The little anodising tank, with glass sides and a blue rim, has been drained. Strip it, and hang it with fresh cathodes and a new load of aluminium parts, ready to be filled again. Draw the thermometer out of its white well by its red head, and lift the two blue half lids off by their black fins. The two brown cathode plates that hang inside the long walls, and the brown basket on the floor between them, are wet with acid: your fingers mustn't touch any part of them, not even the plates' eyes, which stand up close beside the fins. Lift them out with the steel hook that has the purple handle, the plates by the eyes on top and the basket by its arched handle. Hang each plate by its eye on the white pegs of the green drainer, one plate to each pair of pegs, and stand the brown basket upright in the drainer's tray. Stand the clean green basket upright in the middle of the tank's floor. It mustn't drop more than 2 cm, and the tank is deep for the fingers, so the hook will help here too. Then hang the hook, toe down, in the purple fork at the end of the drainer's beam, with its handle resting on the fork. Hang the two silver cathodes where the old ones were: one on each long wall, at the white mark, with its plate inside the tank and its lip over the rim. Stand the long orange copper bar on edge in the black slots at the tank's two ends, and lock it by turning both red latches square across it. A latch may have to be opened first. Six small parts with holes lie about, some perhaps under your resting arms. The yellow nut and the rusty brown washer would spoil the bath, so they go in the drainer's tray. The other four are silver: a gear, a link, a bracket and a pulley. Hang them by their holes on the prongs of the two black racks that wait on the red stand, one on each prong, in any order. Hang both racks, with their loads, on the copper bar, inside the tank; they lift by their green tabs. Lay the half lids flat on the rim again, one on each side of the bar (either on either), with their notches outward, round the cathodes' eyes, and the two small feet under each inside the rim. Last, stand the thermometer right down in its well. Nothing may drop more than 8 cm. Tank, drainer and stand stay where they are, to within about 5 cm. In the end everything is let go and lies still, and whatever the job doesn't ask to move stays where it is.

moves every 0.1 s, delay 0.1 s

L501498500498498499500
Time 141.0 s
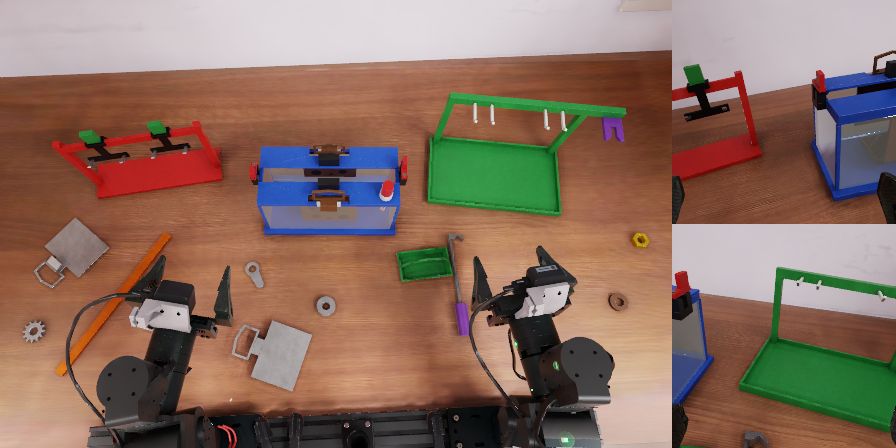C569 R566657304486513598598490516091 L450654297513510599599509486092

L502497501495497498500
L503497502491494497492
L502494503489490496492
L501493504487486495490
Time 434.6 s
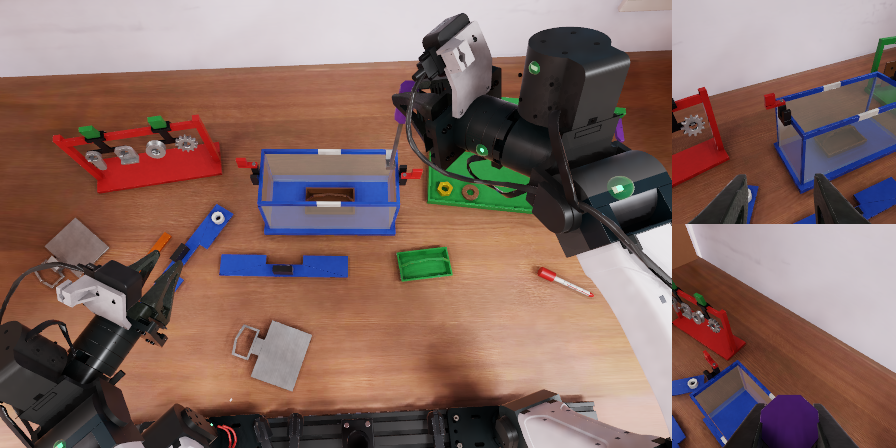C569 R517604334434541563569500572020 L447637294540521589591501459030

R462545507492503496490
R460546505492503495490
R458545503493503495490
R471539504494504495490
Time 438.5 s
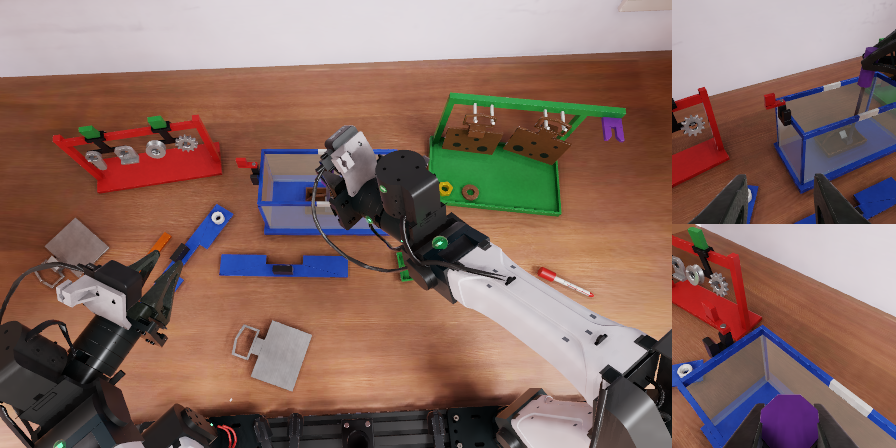C569 R496648334435539565570499571020 L447637294540521589591501459031

R506526498499498499490
R506522501499498499490
R506522502499498499490
R502513501499498500490
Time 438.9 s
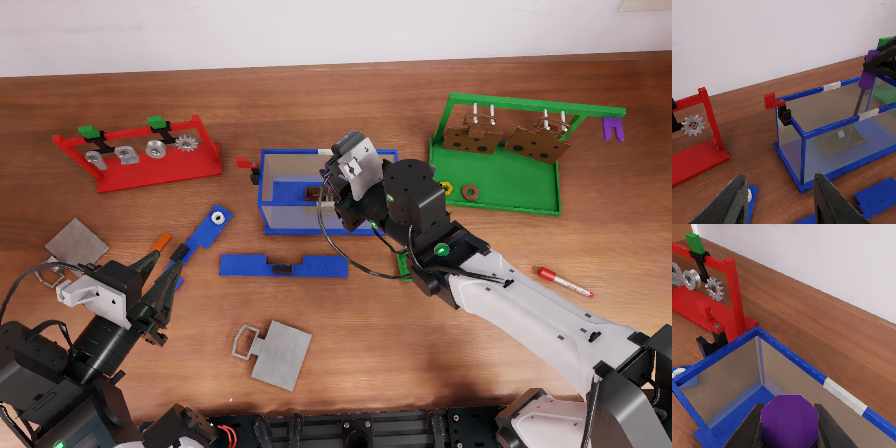C569 R498648335434533568571498570020 L447637294540521589591501459031

R499505500499498500490
R499506499
R499507499
R499507499
R499507499
R499506499
R499506499
R499506500
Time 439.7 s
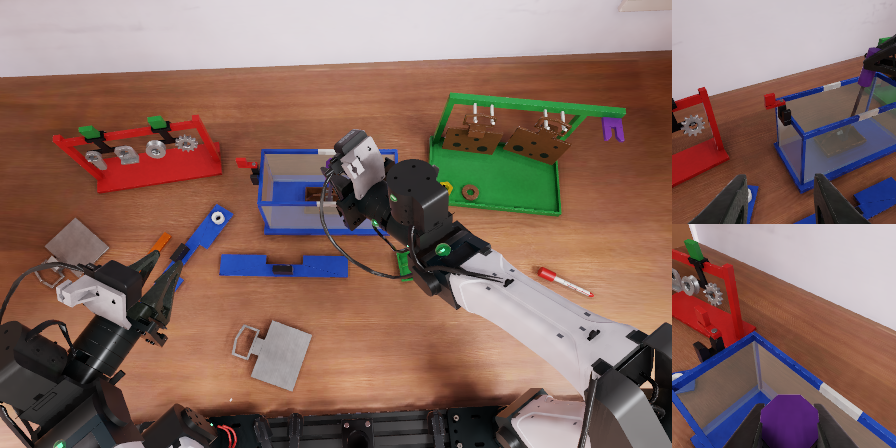C569 R498648335434533568571498570020 L447637294540521589591501459031

R499506500
R499506500
R499506500
R500506500
R499506500
R499506500
R498502503
R497499506498499498490
R496498508497498497490
R495496510497498497490
R495499510497498497490
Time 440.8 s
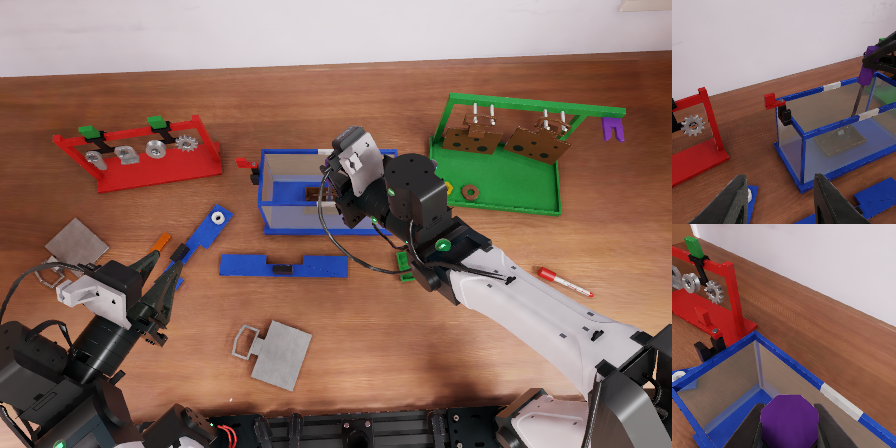C569 R497646336434536566571499571020 L447637294540521589591501459031

R495503509496498496490
R495502508496498496490
R495499508496498497490
R497485505500498499490
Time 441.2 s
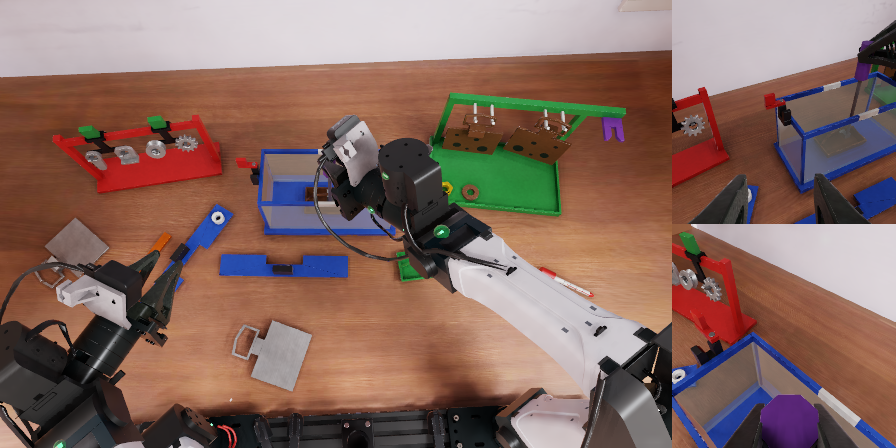C569 R496645338435541565571499571020 L447637294540521589591501459031

R498473502502498501490
R499470501503498502490
R498465500504498502490
R498457499504498503490
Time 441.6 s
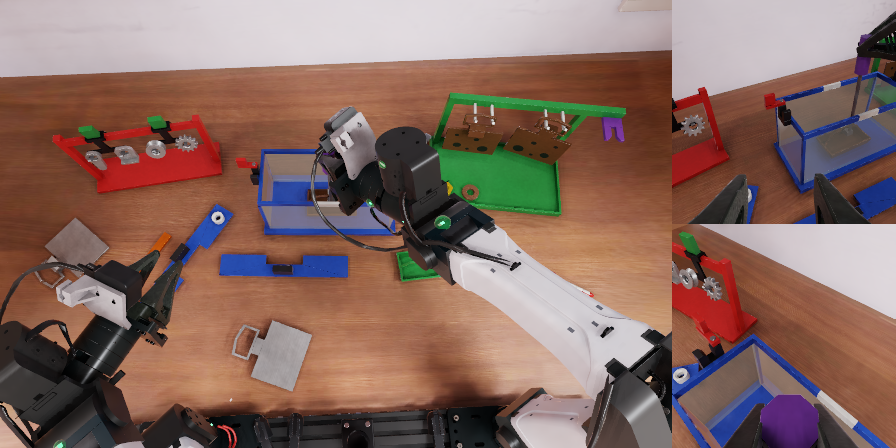C569 R496642338436543563570500571020 L447637294540521589591501459031

R498450498505499503490
R498443498505499503490
R499438497505499503490
R497441500503499502490
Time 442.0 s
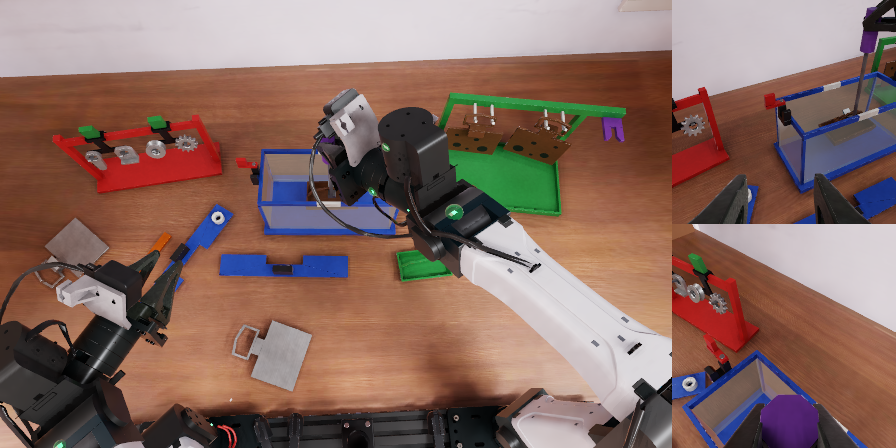C569 R496631338436544563570500571020 L447637294540521589591501459031

R495445503502500501490
R495442503
R496442503
R499449504501499501490
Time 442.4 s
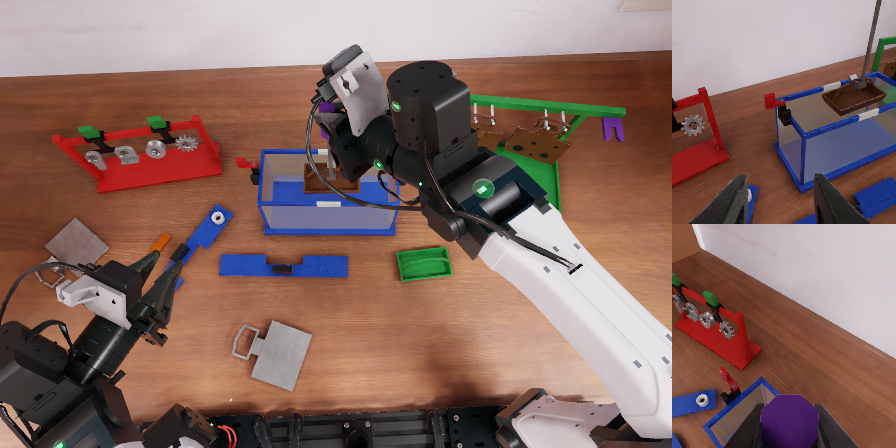C569 R497611337436542564570500571020 L447637294540521589591501459031

R502456504
R517460497502499501490
R532460491504499502490
R541467488504499501490
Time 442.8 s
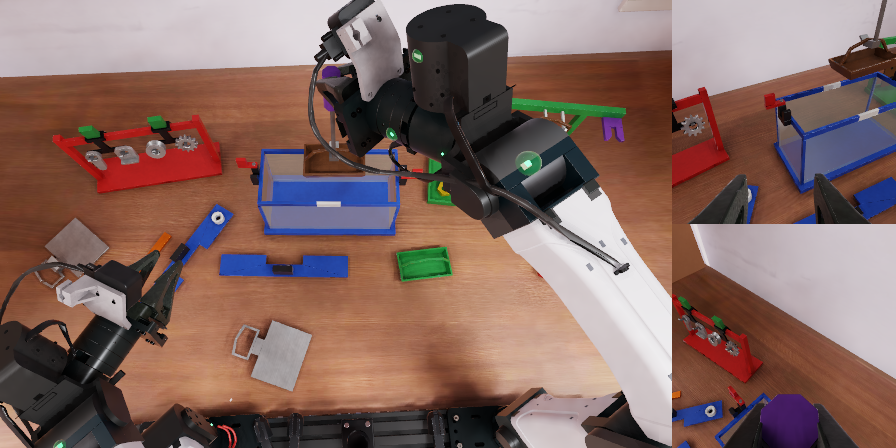C569 R501600337437544564572501570020 L447637294540521589591501459031

R542463484505498501490
R535462482506497502490
R533466483505497502490
R534472484504496501490
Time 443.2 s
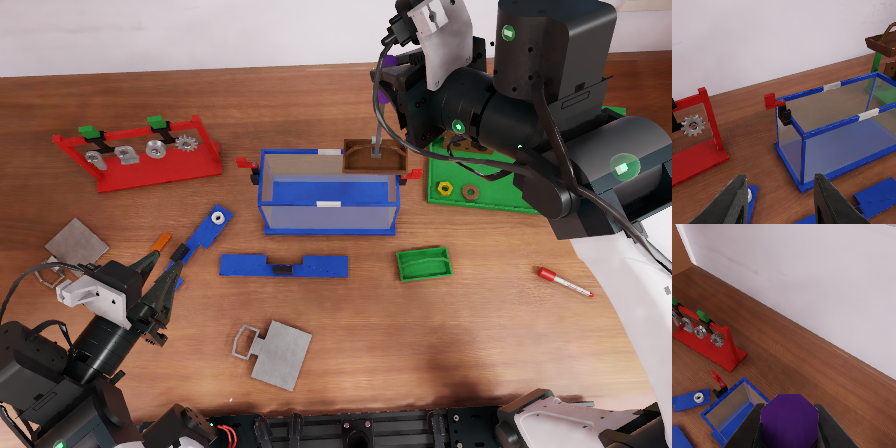C569 R516592334439543567574500568020 L447637294540521589591501459031

R533476486503496501490
R534477486504496501490
R534479486504496501490
R533481486504495501490
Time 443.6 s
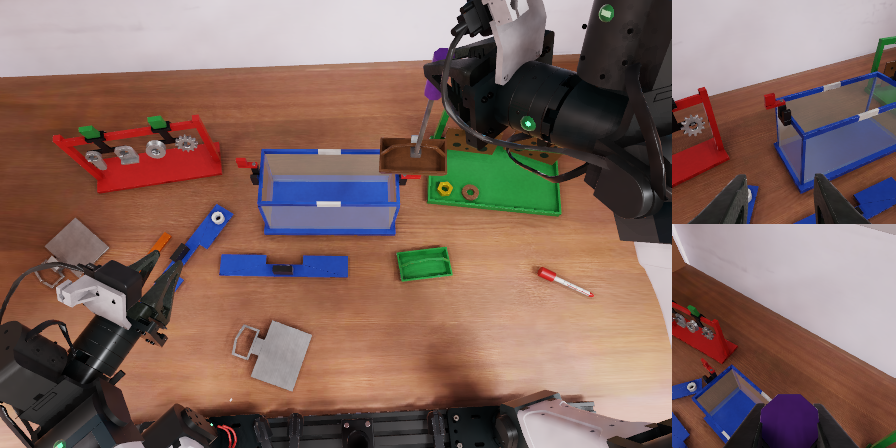C569 R530589333441544568576501566020 L447637294540521589591501459031

R531490489504495500490
R530500491502494500490
R530509493500494500490
R518510493499494500490
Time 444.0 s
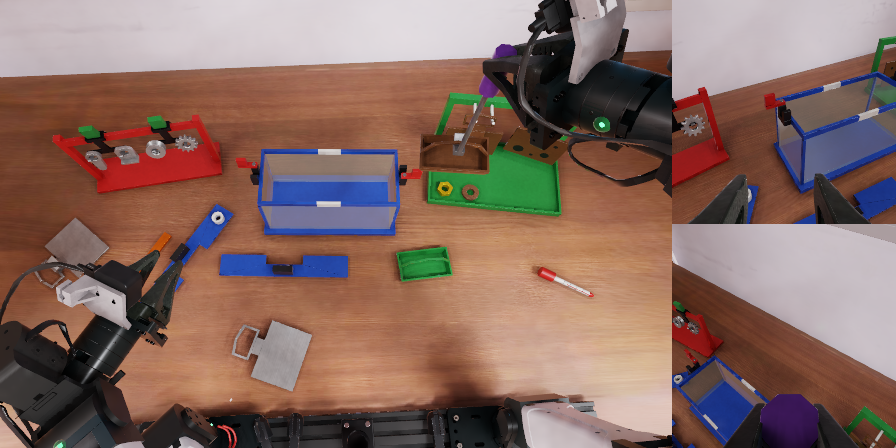C569 R544587332442543570577500564020 L447637294540521589591501459031

R517515496500494501490
R522517499501494501490
R528518501501495501490
R525521504501495501490
